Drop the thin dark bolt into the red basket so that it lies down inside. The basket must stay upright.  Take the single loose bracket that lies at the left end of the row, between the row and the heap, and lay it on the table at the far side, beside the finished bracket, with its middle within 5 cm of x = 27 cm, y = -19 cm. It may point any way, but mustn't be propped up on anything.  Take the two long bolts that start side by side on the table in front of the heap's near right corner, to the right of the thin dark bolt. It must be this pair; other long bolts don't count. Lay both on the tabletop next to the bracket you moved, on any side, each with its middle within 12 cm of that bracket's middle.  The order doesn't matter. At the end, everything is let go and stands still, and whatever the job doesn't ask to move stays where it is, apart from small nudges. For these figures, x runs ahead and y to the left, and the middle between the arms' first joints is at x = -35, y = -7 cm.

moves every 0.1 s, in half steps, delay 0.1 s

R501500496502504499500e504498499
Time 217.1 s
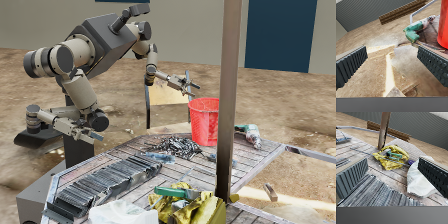C520 R434660598590529467475472407077e417650653 L546674802589534471459532415076e472626887

R498500484509514495500e516492496
R497502467519526489500e529486492
R494506455530536483500e543478489
R490510450538546476500e552470485
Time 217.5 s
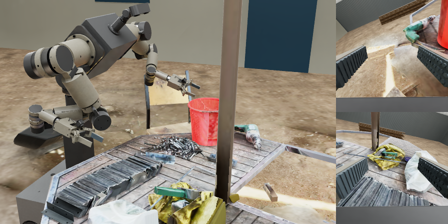C520 R433661593586529457460484410077e422647652 L546674802589534471459532415076e472626887

R486516450546554468500e564458483
R484524457553560459500e570448481
R485534471561564452500e573436480
R494546489568566447500e573424480
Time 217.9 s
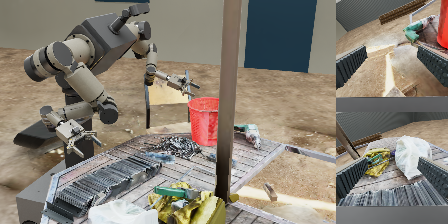C520 R429666583569529434428530437077e435638648 L546674802589534471459532415076e472626887

R506554511570566442500e572414480
R524558536573564437500e563406481
R546560562576560434500e555400482
R569554585576556434500e548396485
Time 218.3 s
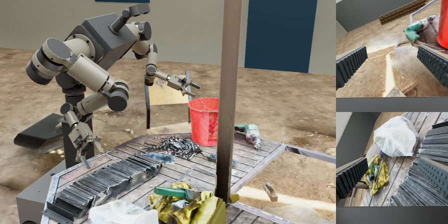C520 R431679588549544424439579506077e449619644 L546674802589534471459532415076e472626887

R589542604577552436500e539392486
R605526617576546440500e529392487
R616506624573540444500e519396489
R618486625568534447500e512404491
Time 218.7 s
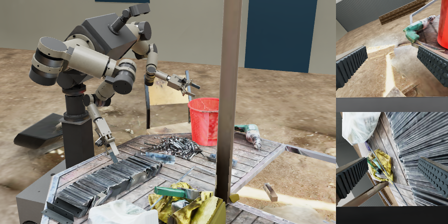C520 R451687612547563438491573568077e457597641 L546674802589534471459532415076e472626887

R612472619561528457500e504414494
R599464607553522464500e499426496
R581462588542516470500e497442499
R560466565531510480500e496458499
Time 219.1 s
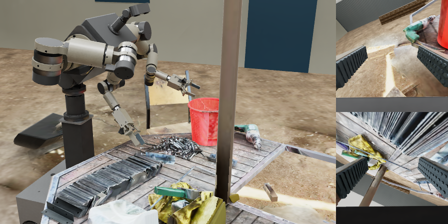C520 R473682636557570457525535590077e458580640 L546674802589534471459532415076e472626887

R535478536517504489500e497474499
R513490512505502496500e498492501
hold
hold
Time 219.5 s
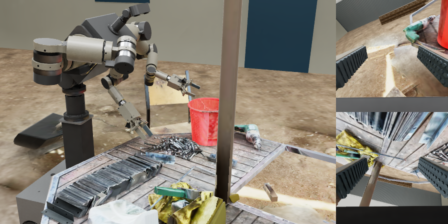C520 R479678643561570463530523593077e458576639 L546674802589534471459532415076e472626887

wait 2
R509530535511500500500e504526501
R526592607531498504500e508580499
R531628648541500506500e506618500
R520600612532502505500e499598503
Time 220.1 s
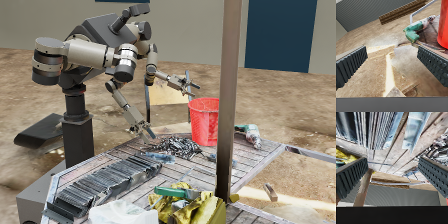C520 R484691658560576475529509595077e459584639 L546674802589534471459532415076e472626887

R504542545513502502500e498542501
R500508506
hold
hold
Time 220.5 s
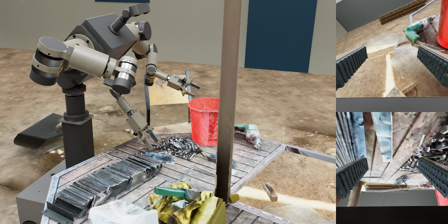C520 R485700668559579482530500595077e458595640 L546674802589534471459532415076e472626887

hold
R501506497500498500460
R505514496500498500460
R507520495500500500460
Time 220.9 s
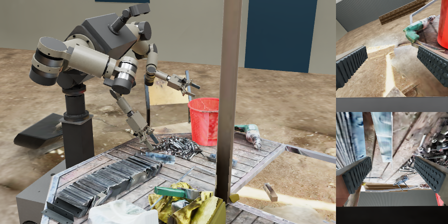C520 R486701668559579482529500596058e458596639 L546674802589534471459532415076e472626887

R509522495500500500480
R509524497500498500494e498526484
R509524497e499528485
R507524495
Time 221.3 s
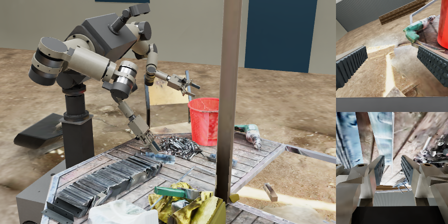C520 R488705667560578483528500596028e458600638 L546674802589534471459532415076e472626887

R508524497
R506520498
R506516498
R504510499498500501472
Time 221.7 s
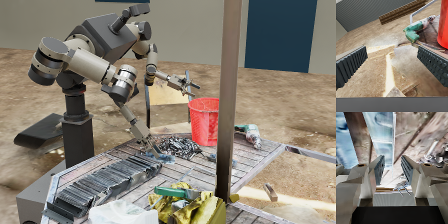C520 R489710667559579483528500596028e457604637 L546674802589534471459532415076e472626887

R499502498498500501472
R500500500500500500483
hold
hold
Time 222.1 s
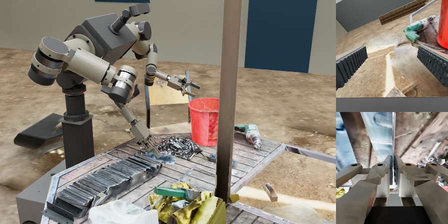C520 R489711667559579482528500596002e457604637 L546674802589534471459532415076e472626887

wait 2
R500492500
R500482500
R501476502
R503476503
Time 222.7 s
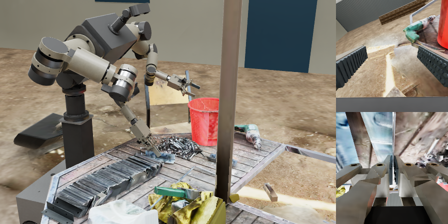C520 R489708667559579482528500596002e458603637 L546674802589534471459532415076e472626887

R507476506
R508478510
R505476509
R502474506
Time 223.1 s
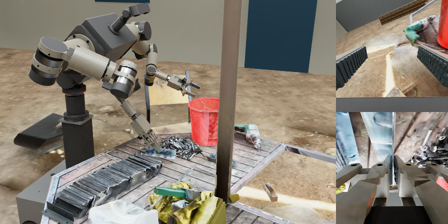C520 R490703668559579482529500596002e458599637 L546674802589534471459532415076e472626887

R501478502
R502482499
R502490499e502500489
Re501506491
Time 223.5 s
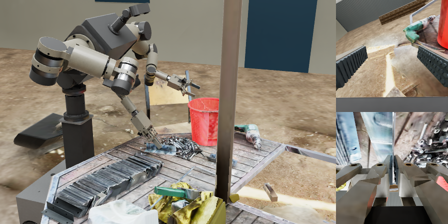C520 R491699668559579482528500596002e459596637 L546674802589534471459532415076e472626887

hold
hold
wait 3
R507502502e501500497
R524506502501502502498e501500496
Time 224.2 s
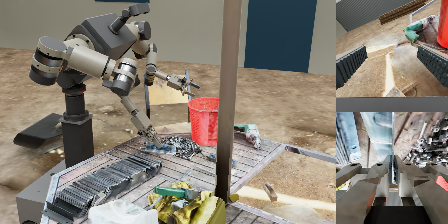C520 R491699668559579482528500596002e459596636 L546674802589534471459532415076e472626887

R545512501499502504498e501500491
R567514497499502504498e500504489
R586514490501504504498e502504489
R600512483503504503498e502504487
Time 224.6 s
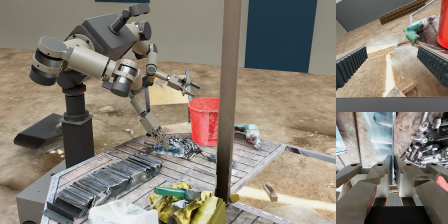C520 R503702668557580482529501596002e459597634 L546674802589534471459532415076e472626887

R609508473e502506487
R612500463504504499499e500506487
R609494454505504496499e502506487
R600490447502504495499e500506487
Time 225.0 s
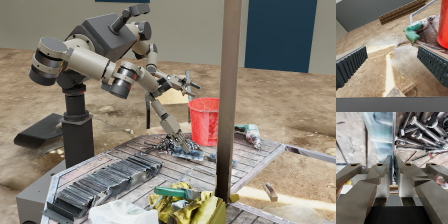C520 R526703662556581483531498595002e459598632 L546674802589534471459532415076e472626887

R582488445502504495499e501506491
R560490455502502495499e501502491
R536492470e501502496
R513498489e500502500
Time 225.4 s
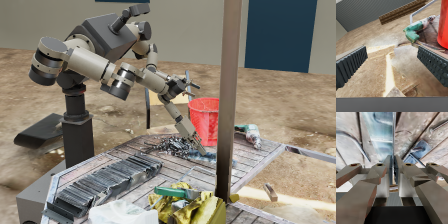C520 R542700652559579483532496595002e459599629 L546674802589534471459532415076e472626887

hold
hold
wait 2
R502508499
R504516499
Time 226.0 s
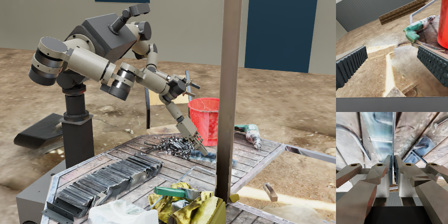C520 R543701651559579483532496595002e459599630 L546674802589534471459532415076e472626887

R504522499
R504524499
R504524499
R504524499
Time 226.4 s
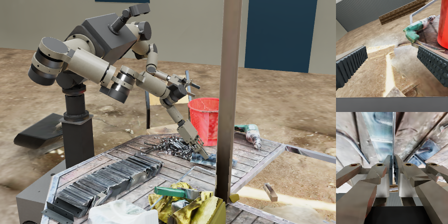C520 R544705651559579483532496595002e459603632 L546674802589534471459532415076e472626887

R504522499e494512524
R502520499e496510523
R503512497
R500508500
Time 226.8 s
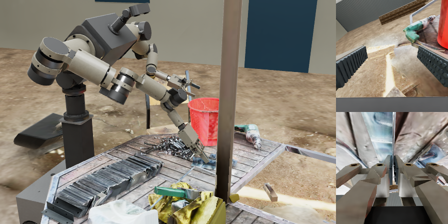C520 R545709651559579483532496595002e458606635 L546674802589534471459532415076e472626887

R498504501500502500529
R500502500500502500529
R500500500500500500522
R500500500500500500505
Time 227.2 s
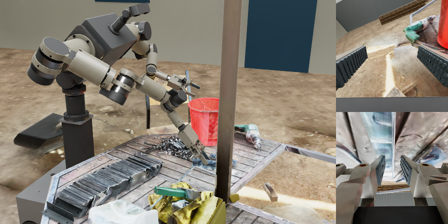C520 R545710651559579483533496594028e457606637 L546674802589534471459532415076e472626887

hold
hold
hold
R496494501
R494486502
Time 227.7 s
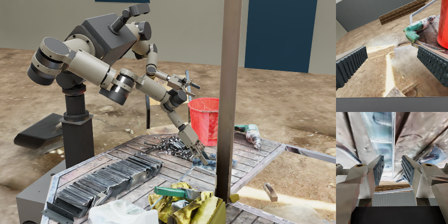C520 R544710651559579483533496594030e457606636 L546674802589534471459532415076e472626887

R494480502
R494478502
R494478500
R492478501
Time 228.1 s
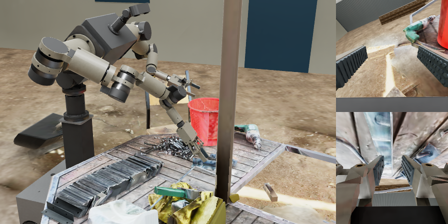C520 R543706651559579483533496594030e458602634 L546674802589534471459532415076e472626887

R492478503
R494478502
R496480499
R496484499
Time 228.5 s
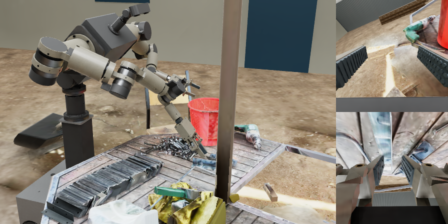C520 R541701652559579483533496594030e459598632 L546674802589534471459532415076e472626887

R498492501
hold
hold
hold
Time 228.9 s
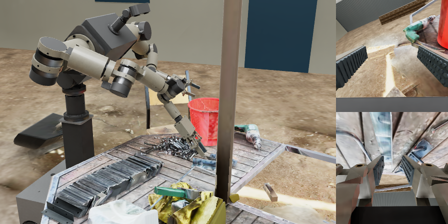C520 R541700652559579483533496594030e459596631 L546674802589534471459532415076e472626887

R497500503502502499500e500498500
R490502512507506502500e501496502
R480504522514514503500e500492506
R471504532520522503500e500488511
R462504542525528506500e500484513
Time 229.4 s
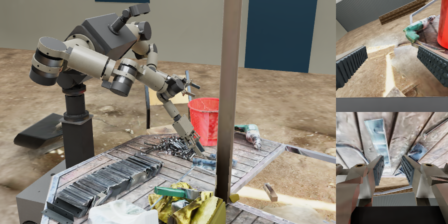C520 R537701656556581485541489591030e459595632 L546674802589534471459532415076e472626887

R451504548529534509500e499480515
R442504551532540512500e500478517
R434506554533544514500e498476518
R428504554533550514500e497476520
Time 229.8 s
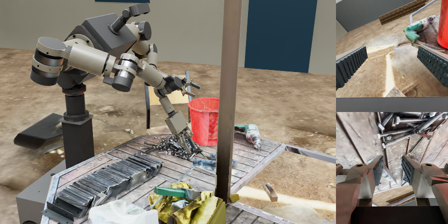C520 R526702666546588490566474571030e459591635 L546674802589534471459532415076e472626887

R423504552531554516500e497474520
R420504548528556519500e496474523
R418502545524560519500e496476523
R416500539522560520500e495476521
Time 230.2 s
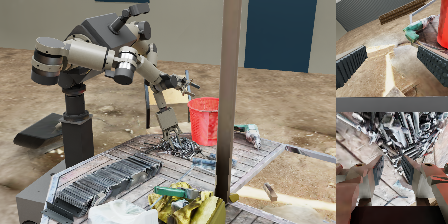C520 R508703678530595495592473529030e459585640 L546674802589534471459532415076e472626887

R418498537520560518500e494474519
R425496527515560518500e492476520
R429496526511558519500e492480520
R437496521508554516500e494482519
